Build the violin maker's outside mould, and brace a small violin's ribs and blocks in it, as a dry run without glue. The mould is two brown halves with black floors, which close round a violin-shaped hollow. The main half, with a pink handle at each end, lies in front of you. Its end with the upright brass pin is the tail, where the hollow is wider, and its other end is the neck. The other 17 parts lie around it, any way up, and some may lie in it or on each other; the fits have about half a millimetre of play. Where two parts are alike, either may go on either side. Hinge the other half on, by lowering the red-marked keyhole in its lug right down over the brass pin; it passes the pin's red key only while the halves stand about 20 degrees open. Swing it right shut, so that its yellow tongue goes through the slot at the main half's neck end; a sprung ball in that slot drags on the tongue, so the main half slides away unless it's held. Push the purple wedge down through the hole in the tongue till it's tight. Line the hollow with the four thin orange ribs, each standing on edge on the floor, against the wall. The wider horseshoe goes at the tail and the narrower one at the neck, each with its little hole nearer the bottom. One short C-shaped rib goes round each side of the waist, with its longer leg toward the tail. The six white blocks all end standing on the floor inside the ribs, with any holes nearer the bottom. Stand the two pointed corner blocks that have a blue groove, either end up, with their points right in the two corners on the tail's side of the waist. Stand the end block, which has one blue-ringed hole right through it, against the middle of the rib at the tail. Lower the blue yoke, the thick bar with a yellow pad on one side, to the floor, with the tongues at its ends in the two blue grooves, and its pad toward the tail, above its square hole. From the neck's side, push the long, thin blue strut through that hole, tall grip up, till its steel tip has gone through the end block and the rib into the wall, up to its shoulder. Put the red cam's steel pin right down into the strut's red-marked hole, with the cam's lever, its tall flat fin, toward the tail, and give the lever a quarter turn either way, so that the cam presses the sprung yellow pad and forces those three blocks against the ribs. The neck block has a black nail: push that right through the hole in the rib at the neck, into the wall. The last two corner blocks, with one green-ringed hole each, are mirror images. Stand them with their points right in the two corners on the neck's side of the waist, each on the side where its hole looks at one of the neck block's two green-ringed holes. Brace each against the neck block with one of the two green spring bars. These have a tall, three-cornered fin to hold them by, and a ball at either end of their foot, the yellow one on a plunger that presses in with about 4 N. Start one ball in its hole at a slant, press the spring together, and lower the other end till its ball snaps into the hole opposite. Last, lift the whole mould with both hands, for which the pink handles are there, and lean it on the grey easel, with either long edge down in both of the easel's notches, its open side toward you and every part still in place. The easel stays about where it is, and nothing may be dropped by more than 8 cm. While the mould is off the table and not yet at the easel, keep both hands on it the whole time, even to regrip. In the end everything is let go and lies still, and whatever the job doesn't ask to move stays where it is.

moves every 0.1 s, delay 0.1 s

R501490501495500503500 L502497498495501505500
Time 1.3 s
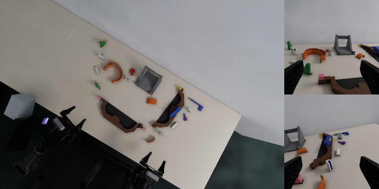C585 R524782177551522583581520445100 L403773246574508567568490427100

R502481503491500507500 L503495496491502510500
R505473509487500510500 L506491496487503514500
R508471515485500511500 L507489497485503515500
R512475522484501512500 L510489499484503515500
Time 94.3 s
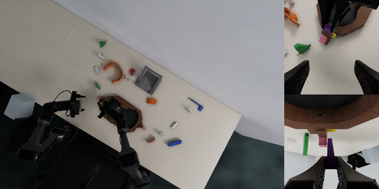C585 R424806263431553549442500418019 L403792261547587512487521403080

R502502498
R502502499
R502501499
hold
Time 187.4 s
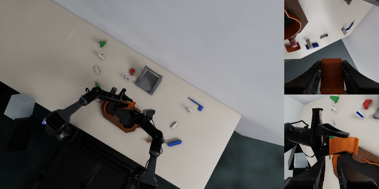C585 R483771250436548560563578504019 L480785260586545475545455577036

R491512508 L500499503
R493510507 L499499503
R494508506 L499499503
R495507506 L500499503
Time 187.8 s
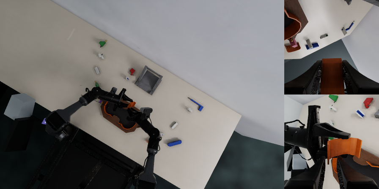C585 R480774252436549560563578504019 L480785260586545475545455577036

R495506507 L500499502
R497505506 L500499502
R497504506 L500499503
R497503506 L499499503
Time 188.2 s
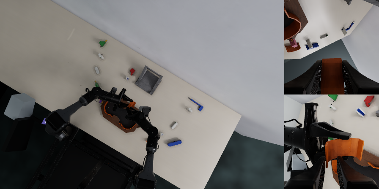C585 R478776253436549559563578503019 L480785260586545475545455577036

R497502505 L499499503
R499501503 L500499503
R500500502 L500500502
R501500502 L500499502
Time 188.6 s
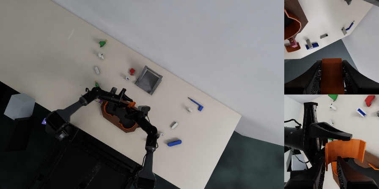C585 R477777254436549559563578503019 L480785260586544475545455577036

R501500502 L500499503
R501500502 L500500503
R501500502501501499481 L499499503
R501501501501501499481 L500499503
R501502500500501499494 L500498502
R502502500500501499495 L500498501
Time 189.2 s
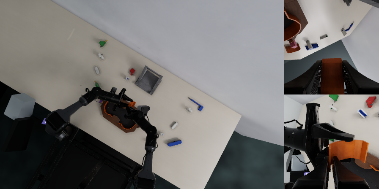C585 R476776255437549560563577504006 L480785261586545476545455577036

R502502500500501500495 L500498501
R502502499500501500495 L500498501
R501503499 L500498501
R502502499 L500498501
R502502499 L500498501
R502502499 L500498501
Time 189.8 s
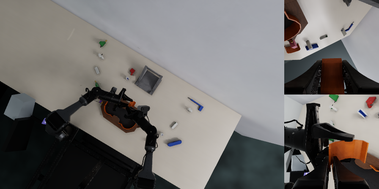C585 R476776255437549560563577504006 L480785261586545476545454577036

R502502499
R502502499
R501502499
R501502499
R501502499
R501502499
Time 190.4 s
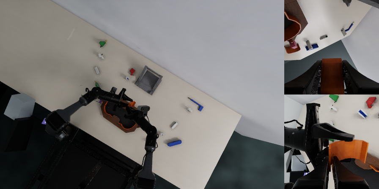C585 R476776255437548560563577504006 L480785261586545476545454577036

R501502499
R501502499
hold
L500499500500500500515
L500499500500500500515
L500499500500500500513
hold
R500497501 L500503500
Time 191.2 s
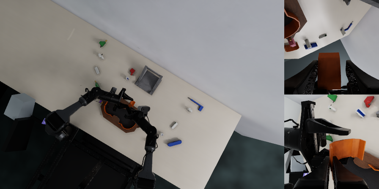C585 R477778254437549561563577503005 L480784261587544477544455578050

R500497501 L500503500
R499497501 L500503500
R499497501 L496501501
R499497501 L493499502
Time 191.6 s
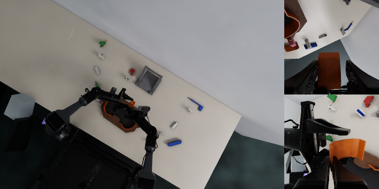C585 R477778254437549561563578502005 L480784261587544477544455578050

R499497501 L487496503
R499498500 L483495504
R499498500 L478494504
L475494505
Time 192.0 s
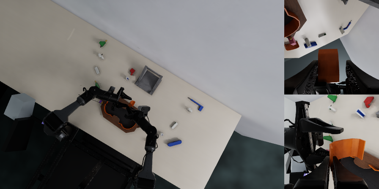C585 R477777255437549561563578502004 L477781262587543477543454578050

R496499493502495494497 L475492499503503502500
R493500486504491489497 L477491494505505502500
R489497481508488484497 L480488483511509502500
R487492477511486482497 L482486474515512502500
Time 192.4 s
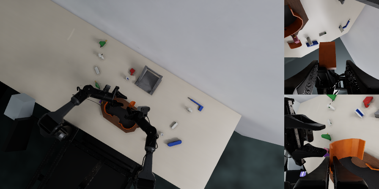C585 R477778253438552559568574506004 L471776263587544477545450574050

R484491476512485482497 L482486470518513502500
R485491477512485481497 L483487469520514501500
R487492478513485481497 L484489469521514501469
R488492479513485481497 L484491469521514501469
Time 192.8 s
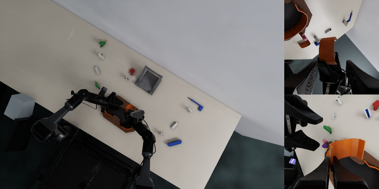C585 R473775246439556555577558526004 L465769255584548475553438558044

R489493479513485482497 L484492471521513502481
R490493480513486482497 L483493472521513502500
R490493479514486482497 L483494474522513501500
R491494480514486482497 L483495475522513501500
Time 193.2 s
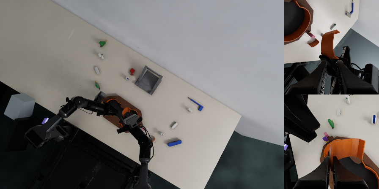C585 R469772239441560554581539545004 L461763245581553475559427535019

R492494480514485482497 L483496477523512500500
R492494481514485482497 L483496479523512500500
R493494481514486482497 L483496480523511500500
R493495481514486482497 L483496482523511500500
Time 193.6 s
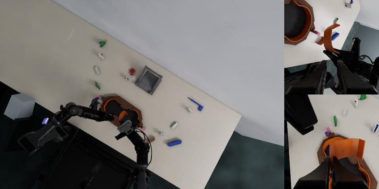C585 R467770233444564553577516562004 L455759236578558475561421508019

R494495482514486483497 L483497484523510499500
R494495483514486483497 L483497486523510498500
R495495483514486483497 L484496487524510498500
R495495484515486483497 L484496488524509497500
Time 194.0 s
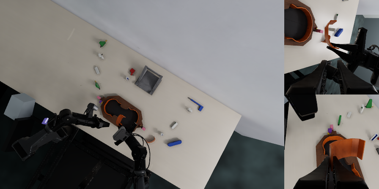C585 R465768228447566554567494574004 L449756229576561479558421483019

R496496484515486483497 L486497490524509497500
R496496485515486483497 L488499491523508496500
R498496490511490488497 L493501497517506498500
R498496490511490488497 L498503502511502499500
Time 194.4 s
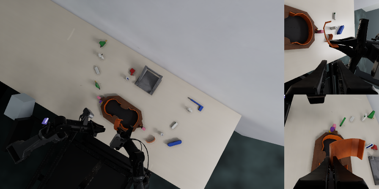C585 R463767222450567555552472581004 L445753224577562484552425459019

R497497490511490487497 L501504505506500500500
R497497492509492490497 L502504506504499499500
R497498493510491490497 L501503506503499499500
R497498493510491490497 L501503506503499500500
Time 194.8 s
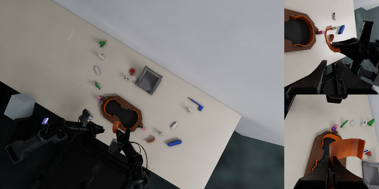C585 R462766219452567556539459582004 L444753223577563485551427454019

R497497493510491489497 L502502506
R496499495510492489497 L502502505
R494501497510492490497 L502502506
R494503499510492491497 L502502506
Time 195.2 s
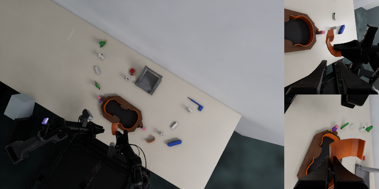C585 R461766217454567558526448581004 L444754223577563485551427454019

R496502500507495494497 L502502506
R498499500505497497497 L502502506
R499498500503499499497 L502502506
R499497500 L502502505
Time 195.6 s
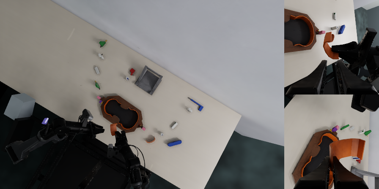C585 R460767217455566559518442579004 L444754223577563486551427454019

R499497500 L502502504
R499498500 L501502502
R499497500 L501502501
R499497500 L501502501
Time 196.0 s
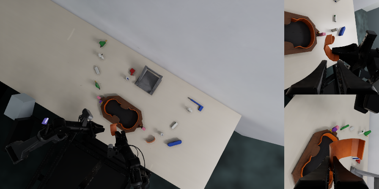C585 R460767217455566559517441579004 L444753224577562487551428453019

R498498500 L501502501
R498498499 L501502501
R499497500 L501502501
R499498500 L501502501
R499498500 L501502501
R499497499 L501502500
R498498499 L500502500
R498498499
R499498500
R499498500
R499498500
R499497500
R499497500
R498498500
R498498499
R498498499
R499498500 L502506501496498499500
R499497500 L503511502491496498500
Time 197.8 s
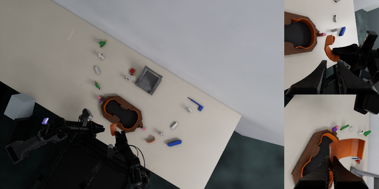C585 R460767217455566560517441579004 L444754224577563487551428453019

R499497500 L505514503488495497500
R499498500 L506514503486494496500
R499497500 L511512500489495496500
R498497500 L514510498493497496500
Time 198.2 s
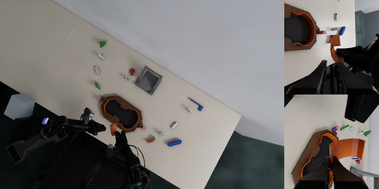C585 R460767217455566560517441579004 L445760225578560484552423464019

R498498500 L512505498496498497500
R498497500 L511504498498499498500
R499497500 L511504497
R499497500 L510504498498499498500
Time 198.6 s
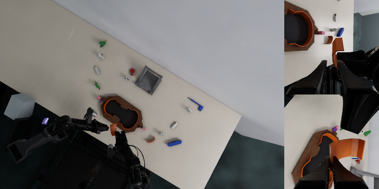C585 R460767217455566560517441579004 L449763225580558483551420468019

R499498500 L509504498498499498500
R499498500 L508503498497499498500
R499497500 L508503497
R498497500 L506501497
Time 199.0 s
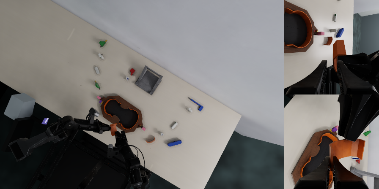C585 R460767217455566560517441579004 L451765224580557483551419470019

R498497500 L506501497
R498498500 L506502498
R499497500 L505501498
R499497500 L503500498
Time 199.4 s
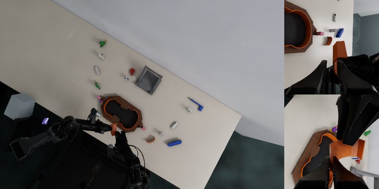C585 R460767217455566560517441579004 L453766224580557483551419470019

R499497500 L502498498
R499497500 L501498499
R499497500 L501498499
R499498500 L501498499
R499498500 L501498499
R499498500 L501498499
R499498500 L501498499
